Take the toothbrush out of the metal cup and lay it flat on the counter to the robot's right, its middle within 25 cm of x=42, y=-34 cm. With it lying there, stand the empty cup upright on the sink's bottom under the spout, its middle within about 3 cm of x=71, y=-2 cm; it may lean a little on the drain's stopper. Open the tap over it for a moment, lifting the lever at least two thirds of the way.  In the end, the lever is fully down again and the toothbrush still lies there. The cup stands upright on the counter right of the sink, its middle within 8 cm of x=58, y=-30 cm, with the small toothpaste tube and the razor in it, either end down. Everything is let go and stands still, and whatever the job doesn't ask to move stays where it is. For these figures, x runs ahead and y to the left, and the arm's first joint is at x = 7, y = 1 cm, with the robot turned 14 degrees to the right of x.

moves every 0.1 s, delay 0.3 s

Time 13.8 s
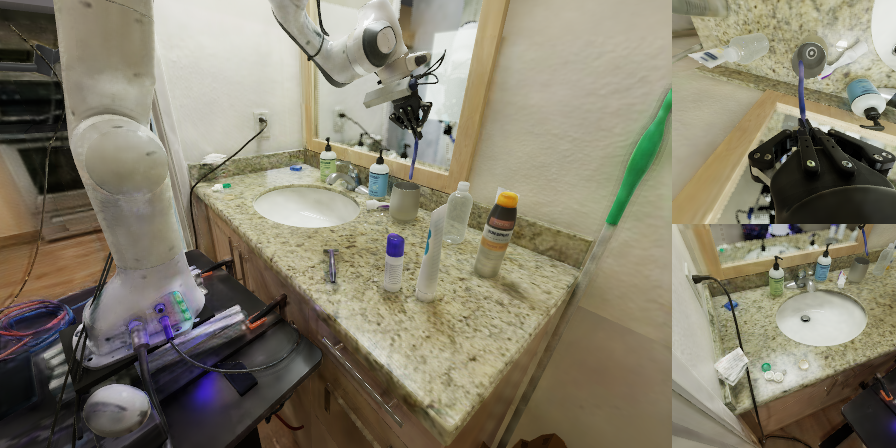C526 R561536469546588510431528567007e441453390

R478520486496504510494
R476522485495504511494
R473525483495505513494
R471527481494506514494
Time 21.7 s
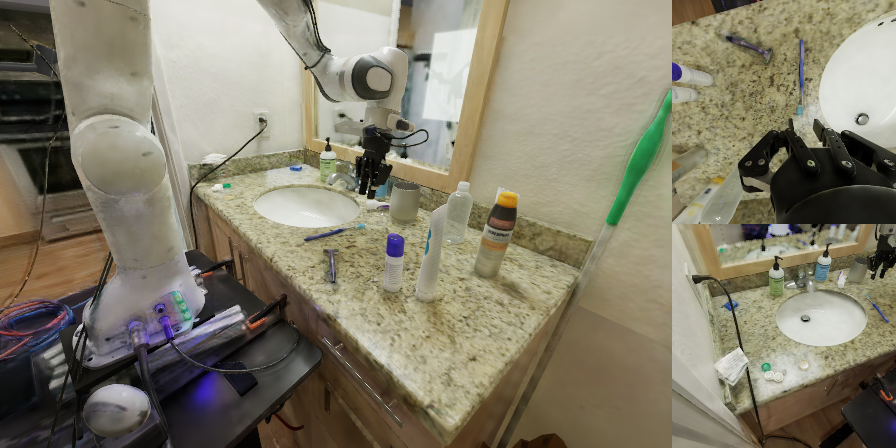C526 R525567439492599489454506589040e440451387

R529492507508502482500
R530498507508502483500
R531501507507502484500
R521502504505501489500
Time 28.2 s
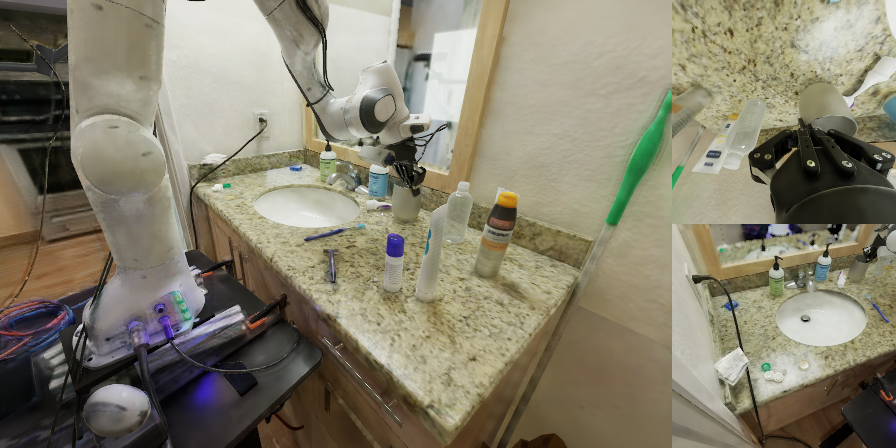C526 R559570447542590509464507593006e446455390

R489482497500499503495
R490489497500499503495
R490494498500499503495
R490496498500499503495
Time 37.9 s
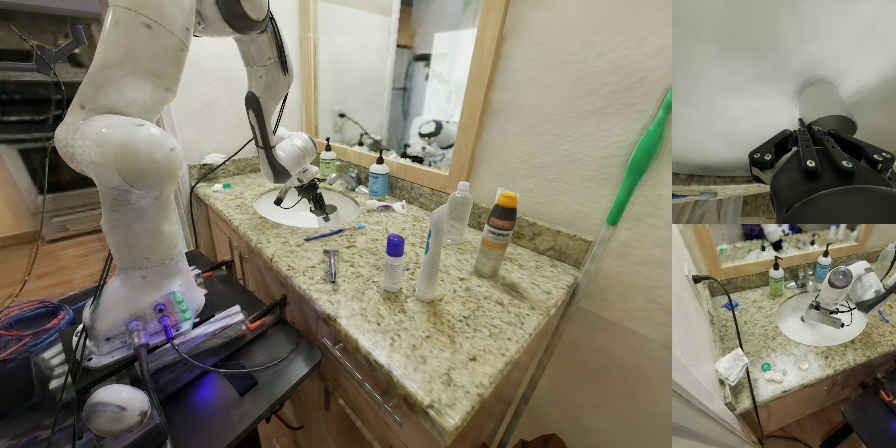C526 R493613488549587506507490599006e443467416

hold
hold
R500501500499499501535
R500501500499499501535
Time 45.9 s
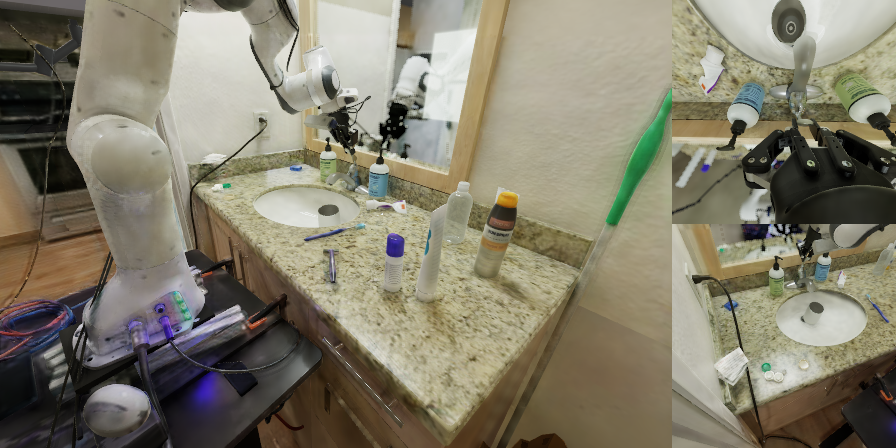C526 R513558520534590527437501578028e443459404

R473532480498501503490
R477530483498501503490
R480528486498502502490
R482526487
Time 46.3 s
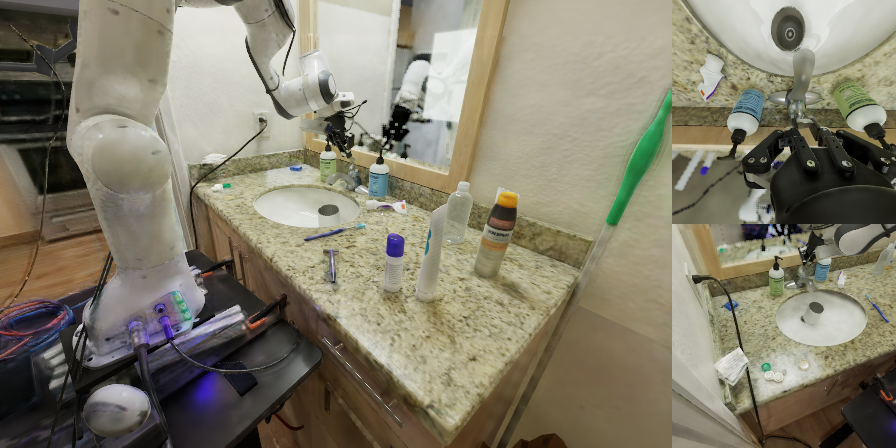C526 R509562517534590528436500577028e442458403

R484525489
R485525490
R486524491
R487524491
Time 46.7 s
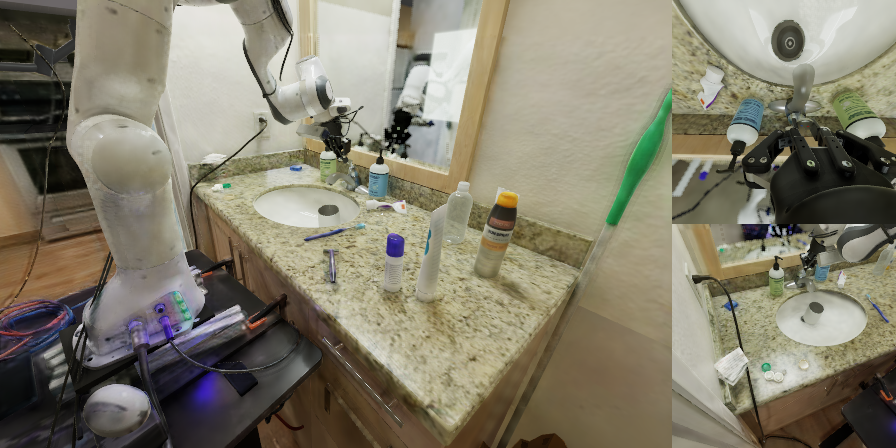C526 R506566515533590527436500577028e441458403

R488524492
R489522493
R488524492
R488524492
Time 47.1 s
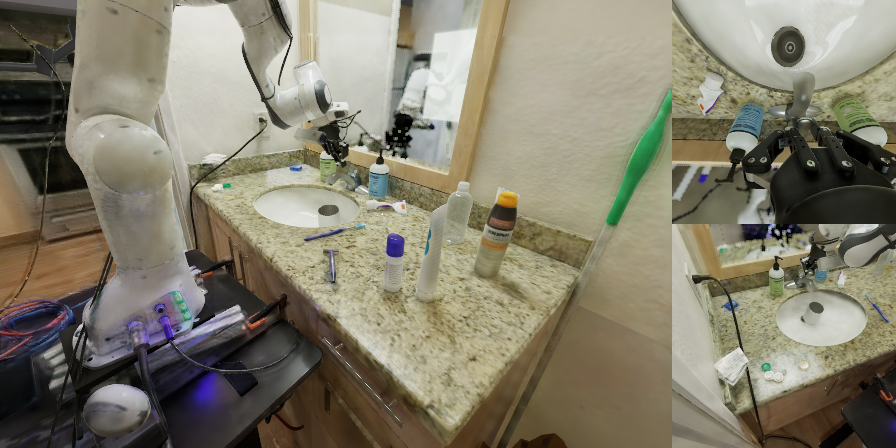C526 R505568514534590527436500577028e441458403

R488524492
R492514495499502502523
R495505497499502502523
R493504496499502503523
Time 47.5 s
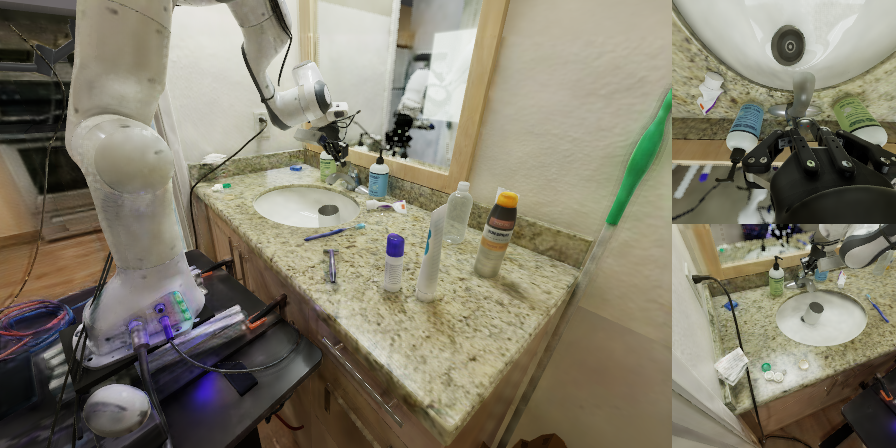C526 R505568514534590528436500577028e441458403

R492500496499502502514
R487496492499502502500
R482495487500503502500
R473496478500507501500
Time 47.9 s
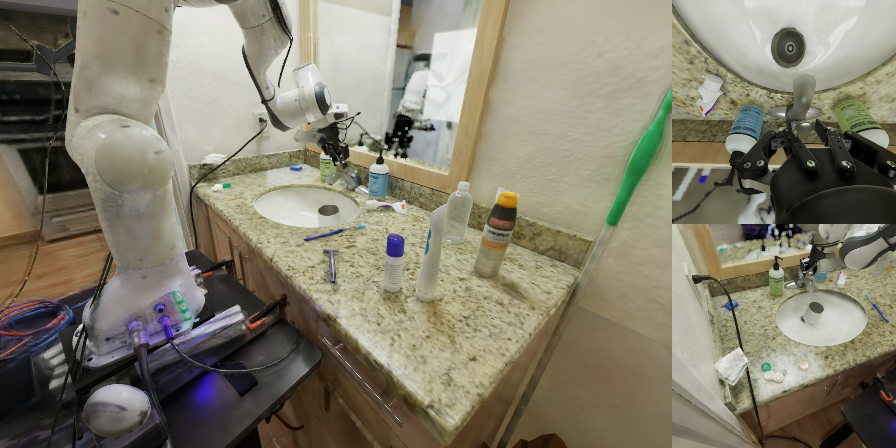C526 R505570514534590527436500577051e441458403

R465497469501512501500
R459501461502517500500
R458504456503520499500
R466503460502518499500
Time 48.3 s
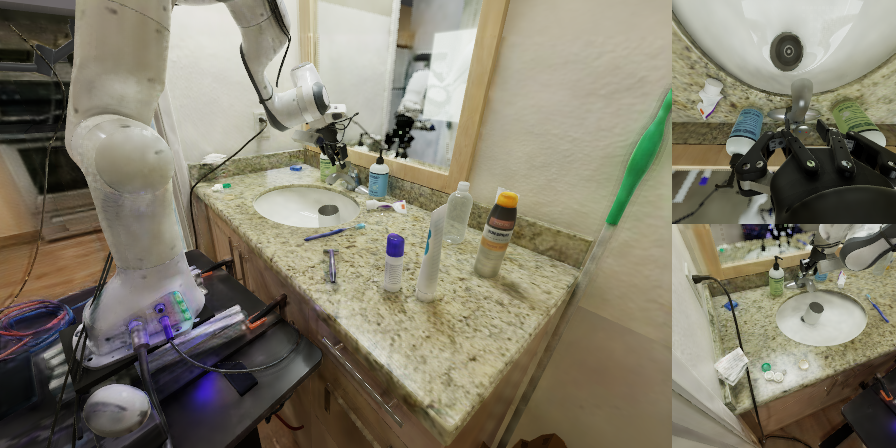C526 R501570512533590527439499579051e439456402

R470509460503520499490
R473514459504523499490
R481512466503519498493
R486520468502520498500
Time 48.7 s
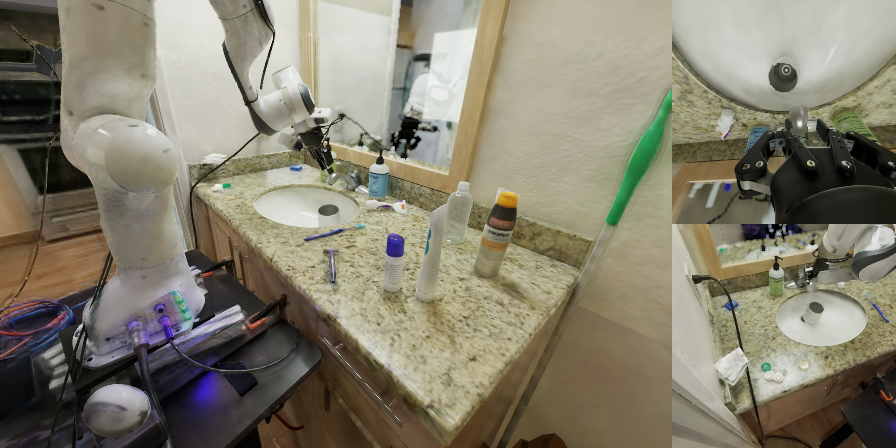C526 R491573504537590523453497588048e433453399

R493525470503522498500
R496522475502518498500
R500528477502518498500
R502530481502518498500
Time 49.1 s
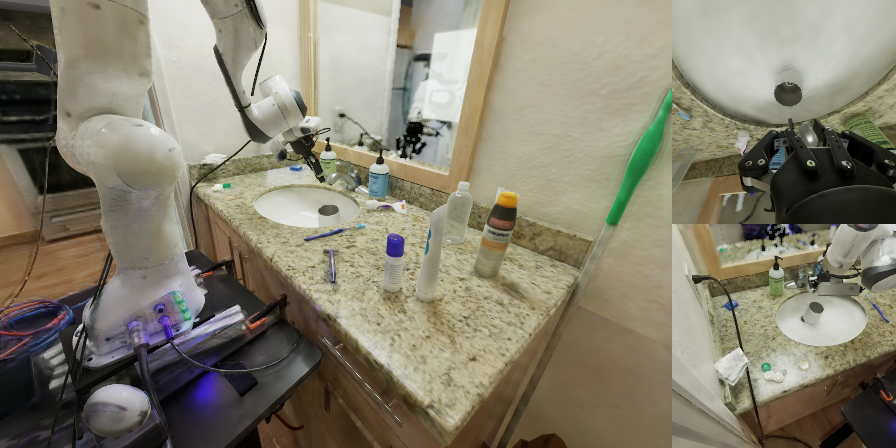C526 R487579496542589518470494595041e431452399

R504531482502518498500
R503524486501514498500
R504520489501512498500
R504515492501511497500
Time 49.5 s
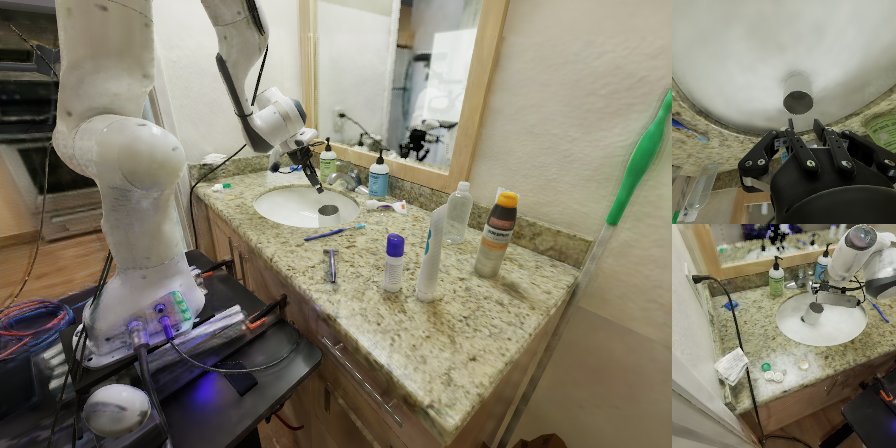C526 R487588491544589514486492599041e433454401

R505513493501510497500
R504512494500509497500
R504510495500508497500
R504508496500507497500
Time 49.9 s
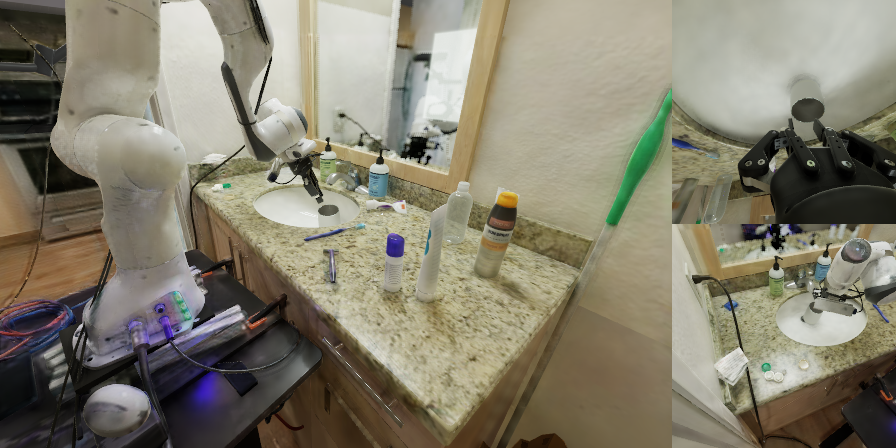C526 R488594488545589510496490599041e434456405

R504508496500507497500
R504508496500506497500
R503507495500506497500
R503505496500505497500
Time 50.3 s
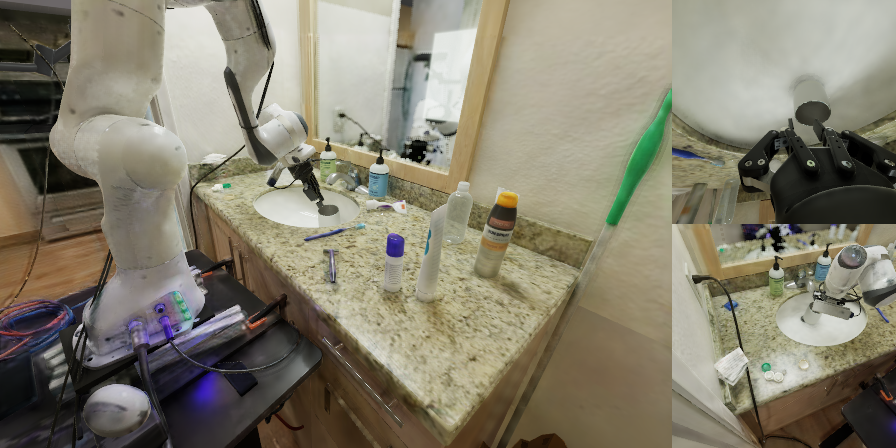C526 R488597487546589508501490600041e435457407

R502502497500504497500
R502499498500503497500
R502498498500502497500
R502498498500502497500
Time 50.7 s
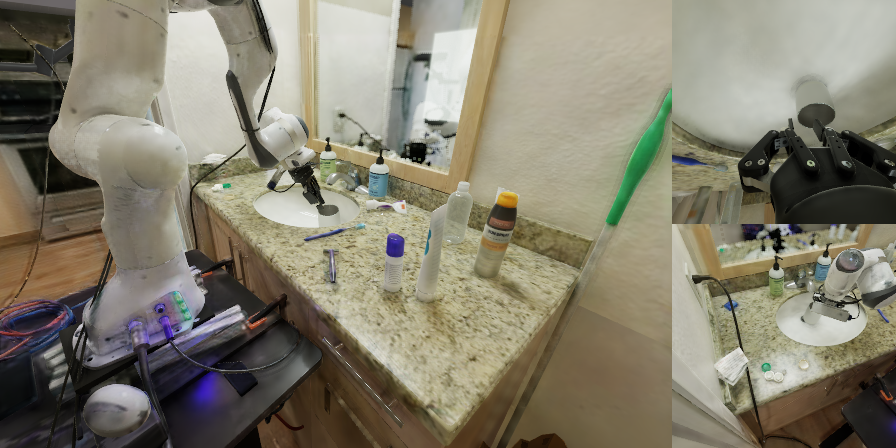C526 R488600487546589507504490599041e435458408

R502498497500502497500
R502498497500502498500
R502498497500502498500
R501498497500502498500
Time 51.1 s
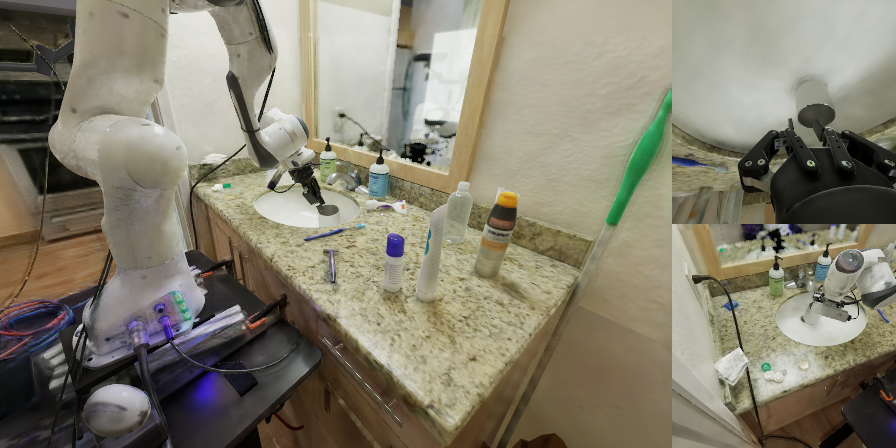C526 R488600487546588507505490599041e436459408

R501498498500502498500
R501498498500502498500
R501498498500502498500
R501498498500502498500
R501499497
R501499497
R500499498
R500499498
